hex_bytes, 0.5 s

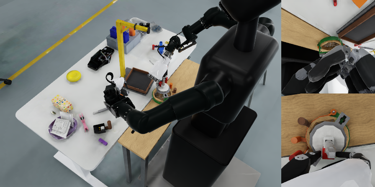R 122 1042 904, 17 97 -18, -68 -2 -73, 26, tips -15 121 192, -16 174 200, -26 128 150, -48 134 143, -69 139 137. L -64 985 807, 67 70 25, -24 -11 96, 20, tips 57 135 191, 60 178 200, 60 135 146, 80 139 136, 101 145 128. Camera 1143, 0 78 62, 100 0 0

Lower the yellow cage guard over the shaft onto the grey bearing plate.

8047FD748800800800A8E800800800800800800800800800800800800800800800800800800800800800C1A800800800800800800800800800800800800800800800
